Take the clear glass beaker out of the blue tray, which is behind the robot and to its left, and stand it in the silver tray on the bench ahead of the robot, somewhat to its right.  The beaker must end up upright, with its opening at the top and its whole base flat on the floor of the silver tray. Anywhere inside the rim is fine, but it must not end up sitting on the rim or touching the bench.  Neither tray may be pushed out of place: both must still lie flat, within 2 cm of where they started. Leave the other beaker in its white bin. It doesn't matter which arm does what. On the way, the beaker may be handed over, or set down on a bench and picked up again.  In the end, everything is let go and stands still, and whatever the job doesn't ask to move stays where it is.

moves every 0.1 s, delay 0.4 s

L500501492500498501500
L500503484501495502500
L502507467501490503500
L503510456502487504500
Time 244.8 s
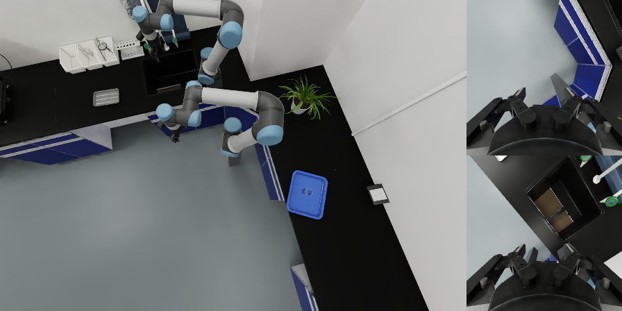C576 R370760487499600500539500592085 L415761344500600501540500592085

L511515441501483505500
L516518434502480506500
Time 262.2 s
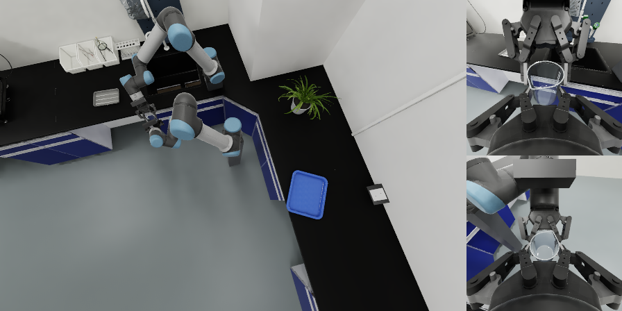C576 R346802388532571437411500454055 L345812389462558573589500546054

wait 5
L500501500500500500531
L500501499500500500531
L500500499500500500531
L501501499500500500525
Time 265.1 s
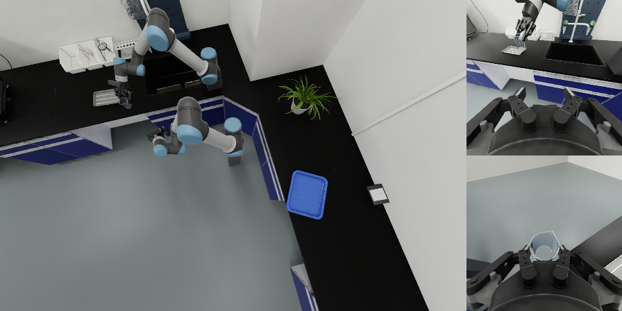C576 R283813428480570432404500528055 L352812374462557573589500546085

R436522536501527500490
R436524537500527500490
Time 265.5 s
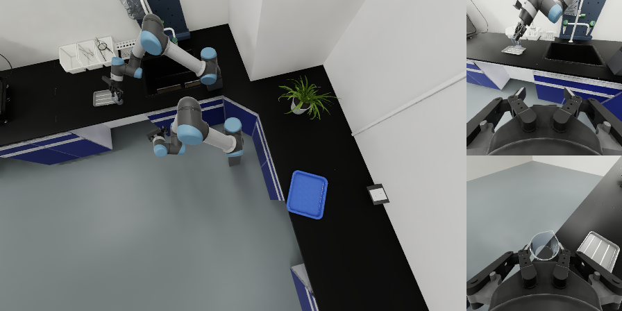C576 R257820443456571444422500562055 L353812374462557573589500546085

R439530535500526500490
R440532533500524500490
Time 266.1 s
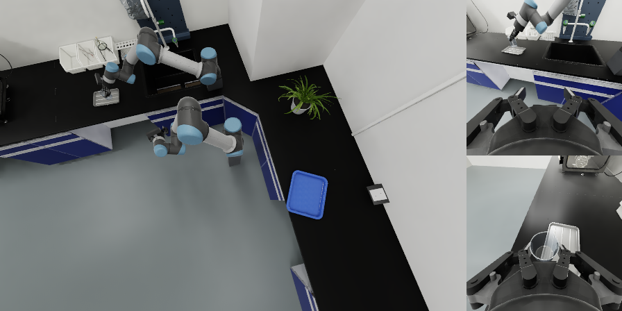C576 R226832461436571471459500591055 L353812374462557573589500546085

R488515509
R492511507
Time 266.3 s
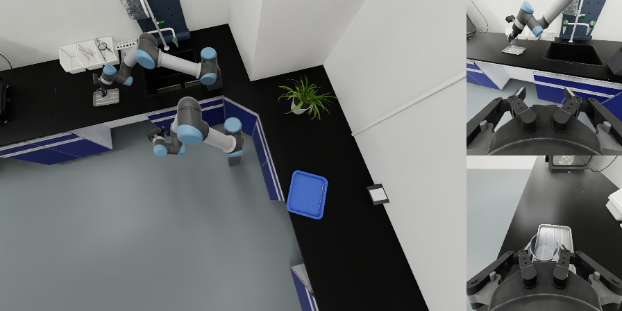C576 R214838467432571480472500596055 L353812374462557573589500546085

R497506504
R498504503
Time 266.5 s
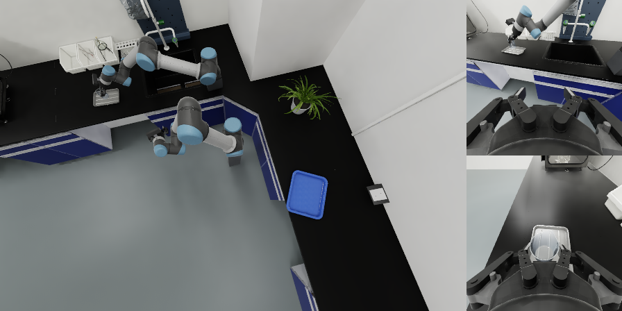C576 R209842470432571481473500596055 L353812374462557573589500546085

R500503502
R500503502
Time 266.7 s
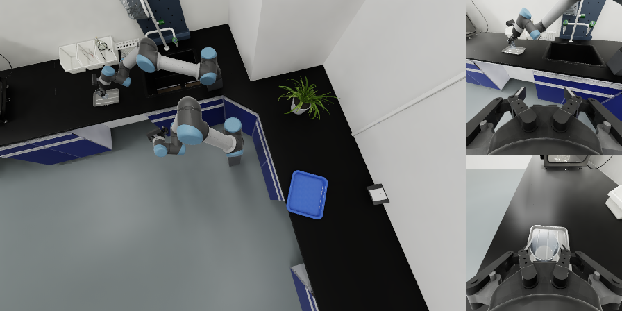C576 R207844471432571481473500596055 L353812374462557573589500546085

R500503502
R499502502
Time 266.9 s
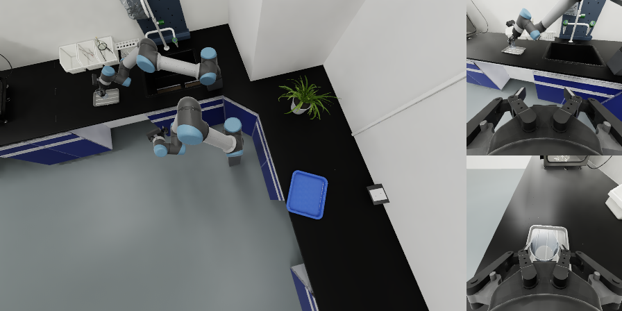C576 R206845471432571481473500596055 L353812374462557573589500546085

hold
hold
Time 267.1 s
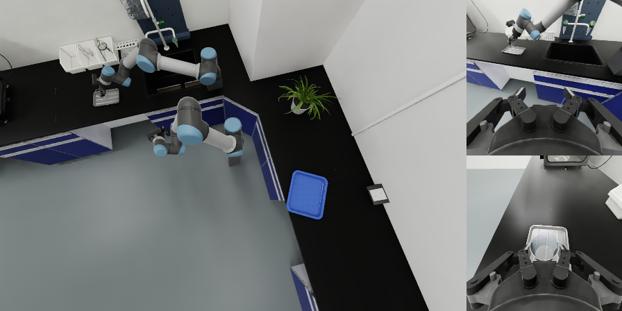C576 R206845471432571481473500596055 L353812374462557573589500546085

hold
hold
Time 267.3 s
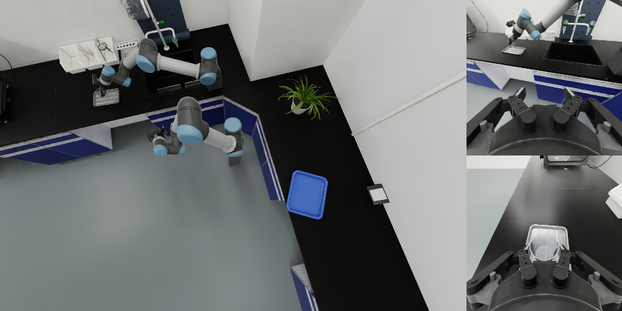C576 R206845471432571481473500596055 L353812374462557573589500546085

R501502497
R502504493
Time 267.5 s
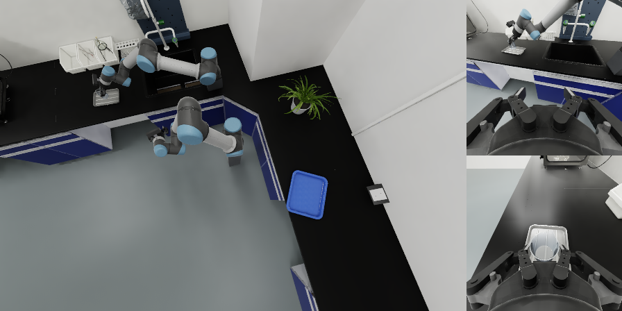C576 R206846472432571481474500596055 L353812374462557573589500546085

R502505491
R502507491
R502508490
R502505492
R501505494
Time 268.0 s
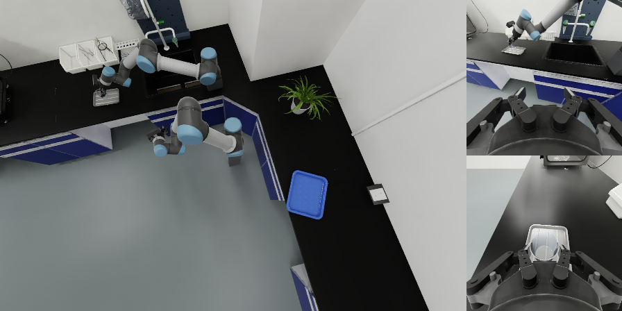C576 R206846471432571481474500596055 L353812374462557573589500546085

R500505497
R500507497
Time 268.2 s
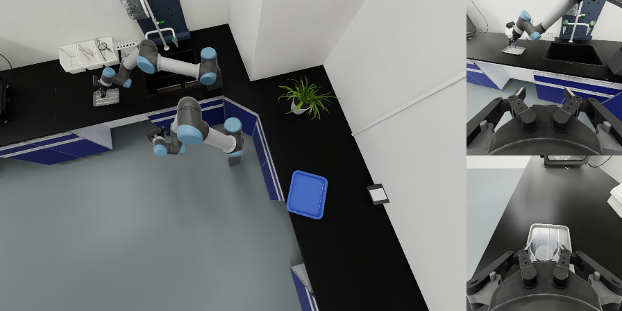C576 R207848470432571481474500596055 L353812374462557573589500546085

R500507497
R500507497
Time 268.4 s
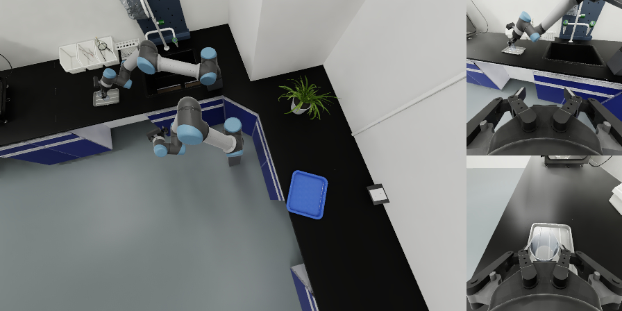C576 R207849469432571481474500596055 L353812374462557573589500546085

R500506497
R500504497
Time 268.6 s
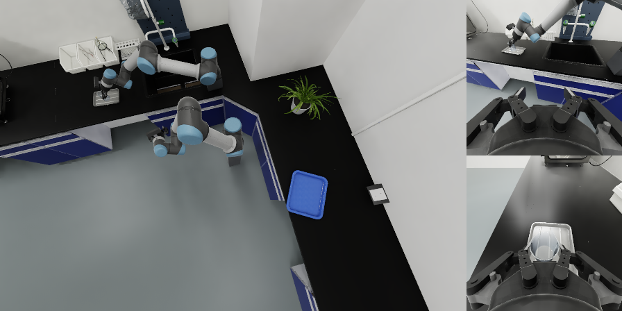C576 R207850469432571481474500596055 L353812374462557573589500546085

R500504497
R500503497
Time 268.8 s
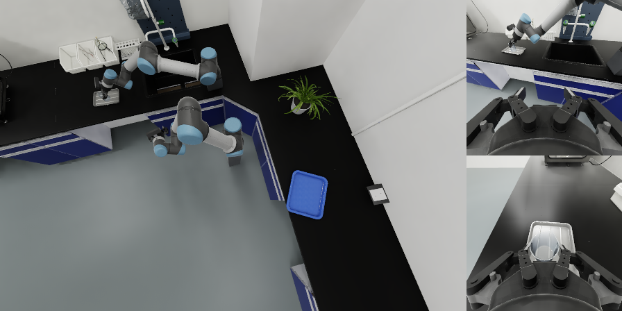C576 R207851469432571481474500596055 L353812374462557573589500546085

R500502497
R501502497
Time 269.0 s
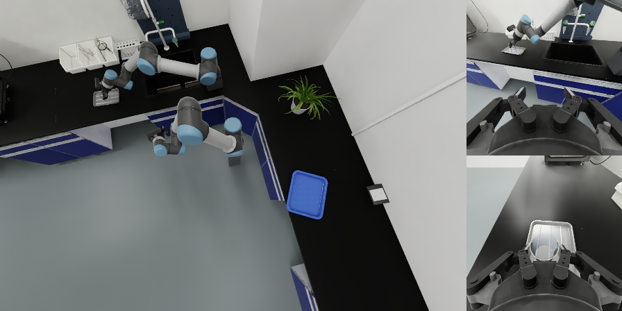C576 R207852469432571481474500596055 L353812374462557573589500546085

R501502497
R501501497
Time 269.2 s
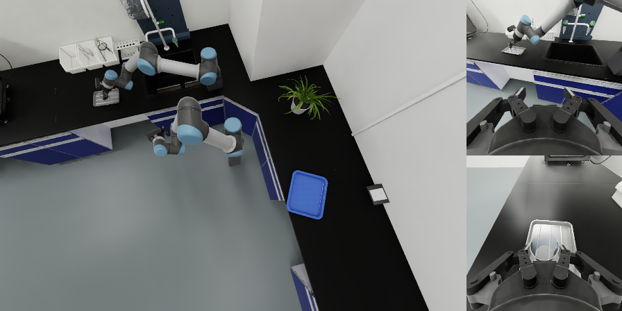C576 R207853469432571481474500596055 L353812374462557573589500546085

R501502498
R501502498
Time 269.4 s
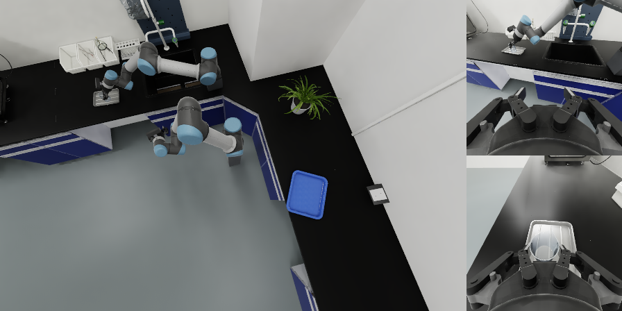C576 R207853469432571481474500596055 L353812374462557573589500546085

R501501498
R501501498
R501502498
R501501499
R501501499
R501501499500500499531
R501501499500500499531
R501500499500500499531
R501499499500500500524
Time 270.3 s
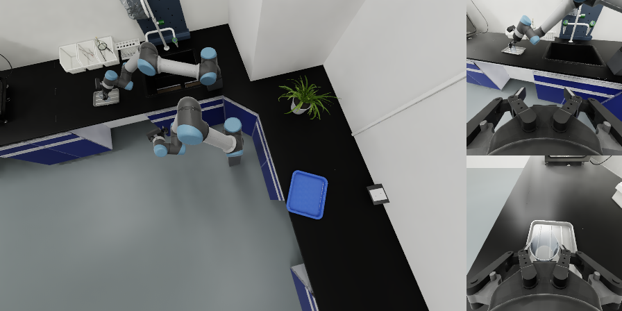C576 R206853468432570481474500596055 L353812374462557573589500546085

R505494500500500500511
R508488502
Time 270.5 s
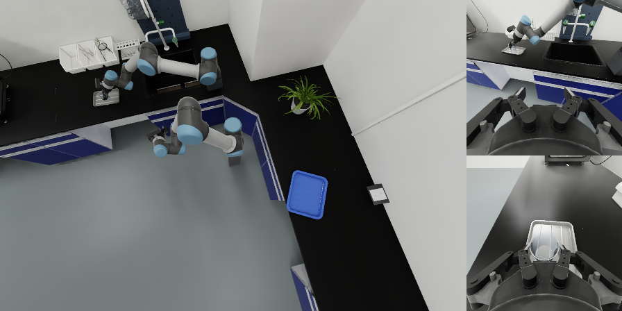C576 R206853468432571481474500596058 L353812374462557573589500546085

R517479505
R521472507
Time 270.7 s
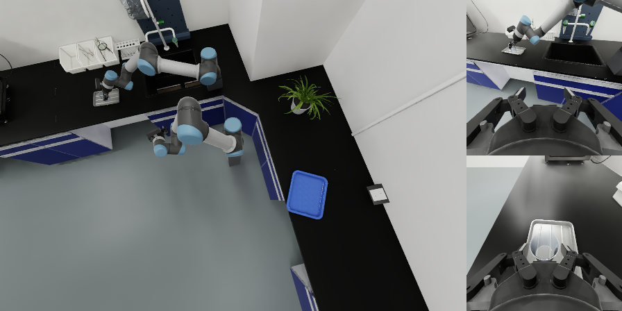C576 R207854468432571481474500596079 L353812374462557573589500546085

R527465510
R527463511
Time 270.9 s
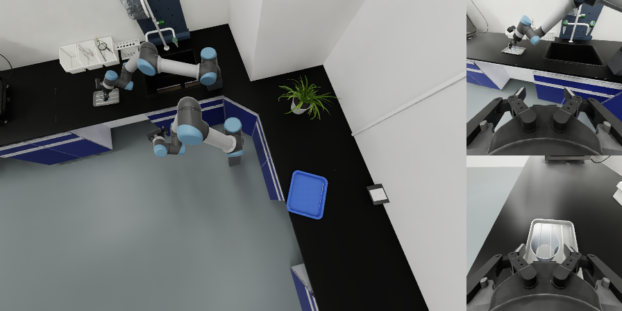C576 R208853468432571481474500596085 L353812374462557573589500546085

R522468510
R515475508
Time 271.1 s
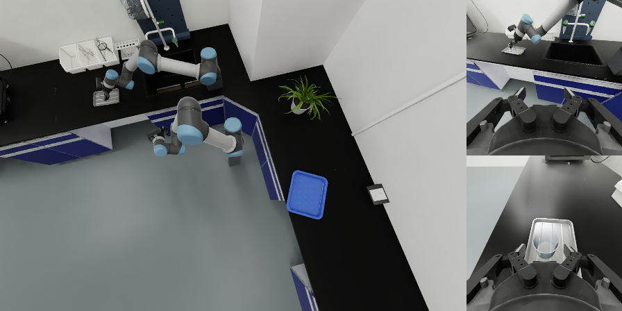C576 R211851469433572481474500596085 L353812374462557573589500546085

R506485505
R502490504
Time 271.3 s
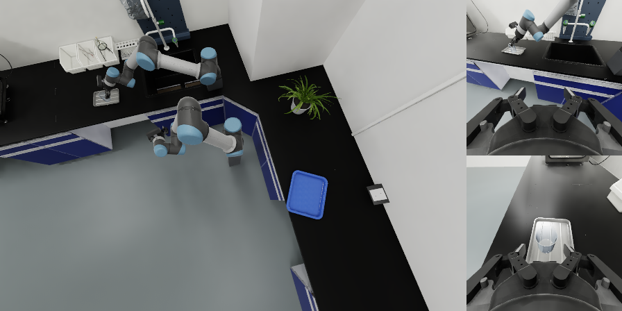C576 R217845470433572481474500596085 L353812374462557573589500546085

R498493503
R498494503
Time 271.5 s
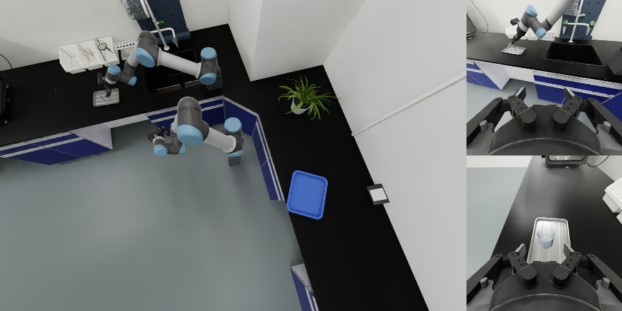C576 R221841471433572481474500596085 L353812374462557573589500546085

R498494503
R498494503
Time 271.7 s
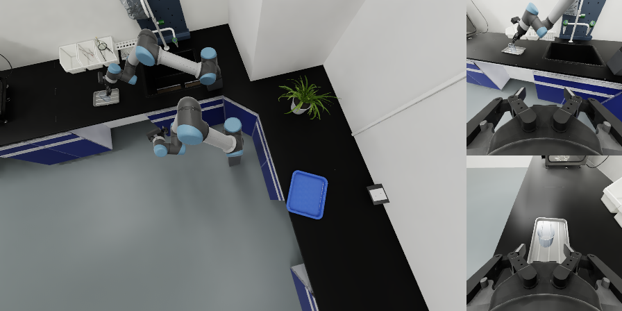C576 R223839471433572481474500596085 L353812374462557573589500546085

R498495502
R499497501
hold
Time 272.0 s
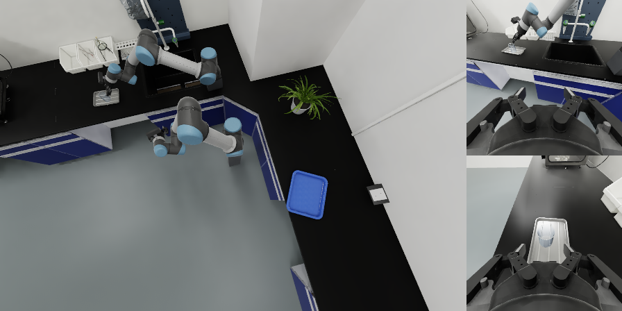C576 R223839472433571481474500596085 L353812374462557573589500546085

hold
hold
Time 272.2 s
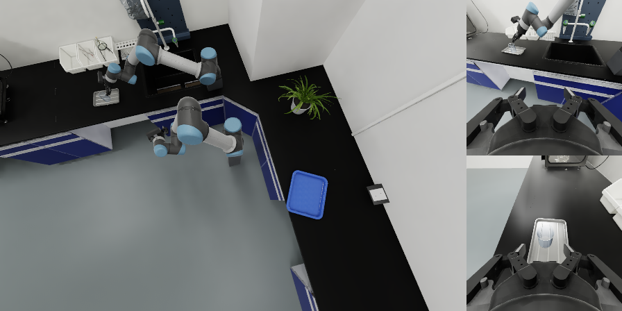C576 R222838472432571481474500596085 L353812374462557573589500546085

hold
hold
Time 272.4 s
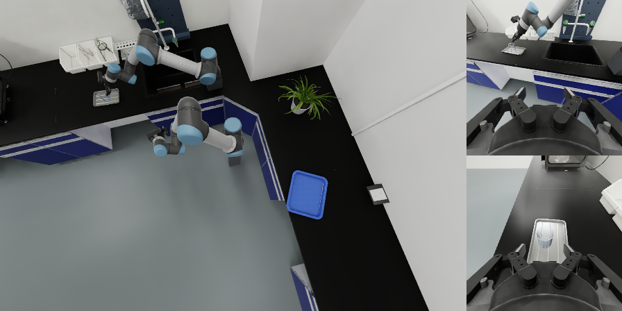C576 R222838472432571481474500596085 L353812374462557573589500546085

hold
hold
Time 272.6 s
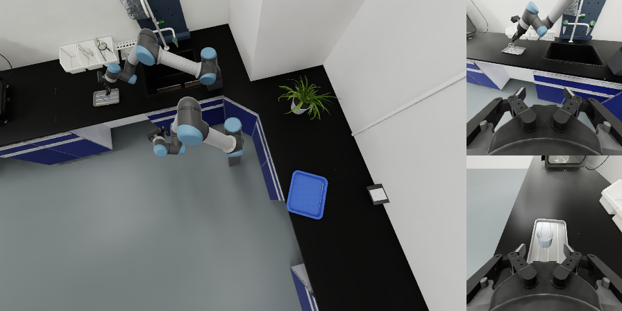C576 R222838472432571481474500596085 L353812374462557573589500546085

hold
hold
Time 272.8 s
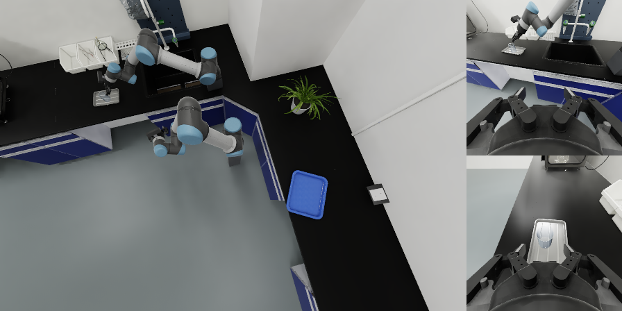C576 R222838472432571481474500596085 L353812374462557573589500546085

hold
hold
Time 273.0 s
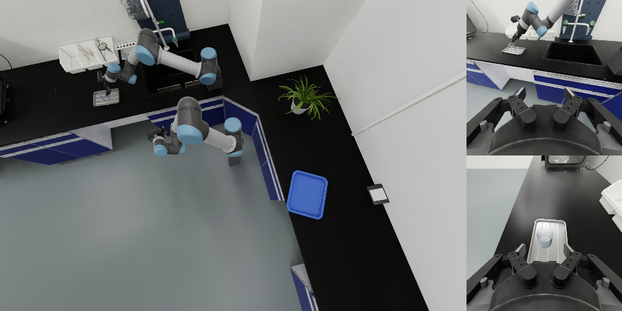C576 R222837472432571481474500596085 L353812374462557573589500546085

hold
hold
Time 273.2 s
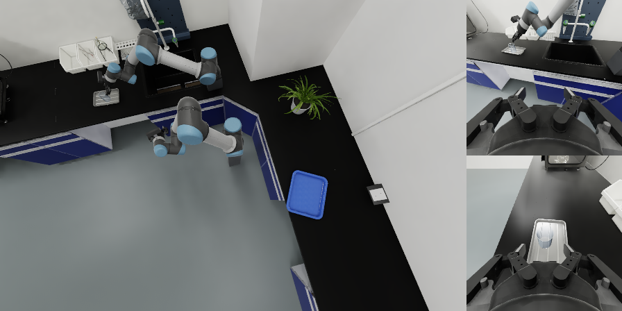C576 R222837472432571481474500596085 L353812374462557573589500546085

hold
hold
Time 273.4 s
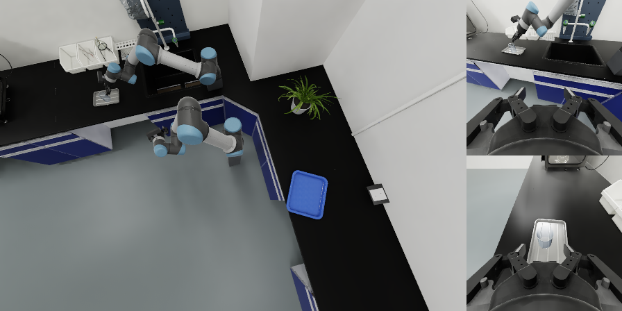C576 R222837472432571481474500596085 L353812374462557573589500546085

done
